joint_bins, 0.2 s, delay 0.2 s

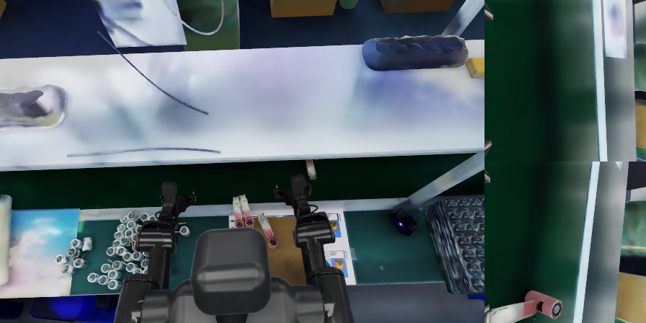R joints 16 -9 2 -123 -4 52 5, 464 -226 137, 81 11 -58, 15 -99 2, 107. L joints 16 9 1 -122 6 53 -5, 455 232 115, 79 -11 -61, -13 -99 1, 107. Camera 23 -37 1330, 42 0 -91, -3 -100 -2

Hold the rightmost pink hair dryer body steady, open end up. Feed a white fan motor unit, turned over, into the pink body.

155 127 130 114 129 110 128 231 152 120 127 121 124 104 137 226
